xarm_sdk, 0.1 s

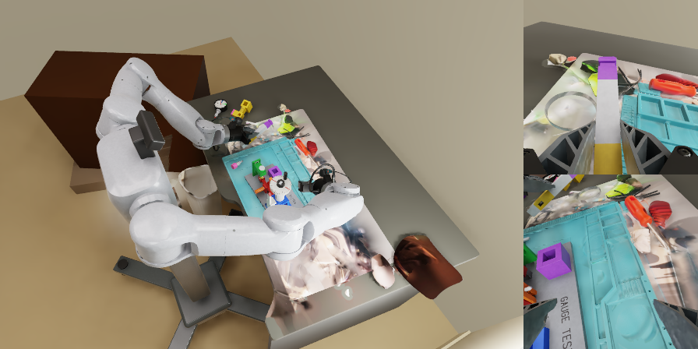R 538 -41 85, 3 76 -65, 94 -24 -24, 81. L 468 288 71, 90 6 -43, 13 -98 13, 20. Camera 68 -577 1118, 26 51 -82, 89 -45 0
right.set_servo_cartesian([537.5, -40.8, 84.5, -160.0, -46.6, 60.9])
right.set_gripper_position(837)
left.set_servo_cartesian([467.8, 287.8, 71.2, 163.3, -63.3, 22.2])
left.set_gripper_position(204)

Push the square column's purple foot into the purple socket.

right.set_servo_cartesian([537.6, -40.8, 84.6, -160.0, -46.6, 61.0])
right.set_gripper_position(850)
left.set_servo_cartesian([470.0, 283.3, 68.0, 162.5, -67.9, 15.0])
left.set_gripper_position(42)
